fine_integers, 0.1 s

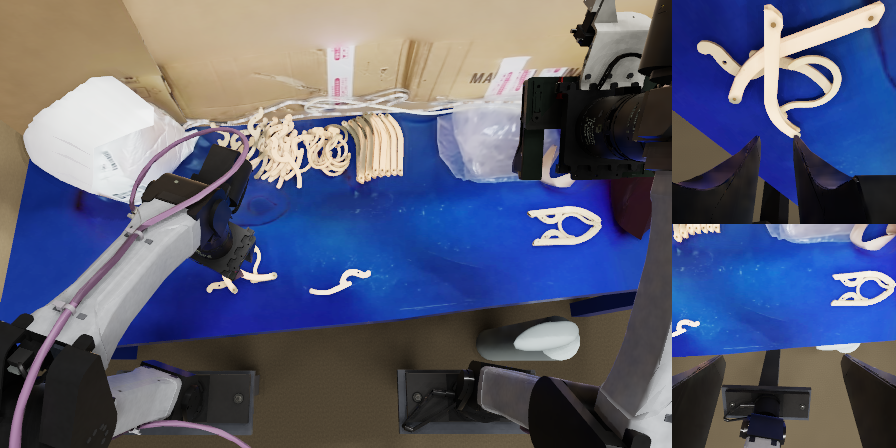R 279 -270 316, 46 2 -89, 3 -100 -1, 87. L 209 145 62, 0 11 -99, 89 -45 -5, 24. Camera 56 -13 811, 28 0 -96, 0 -100 0
27938,-26971,31635,-30354,-400,-7464,8700,20906,14493,6152,-25914,-15905,-872,2371

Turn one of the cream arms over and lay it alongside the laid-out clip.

27942,-26968,31647,-30351,-400,-7473,8700,20403,14898,5223,-25689,-15917,-680,2372
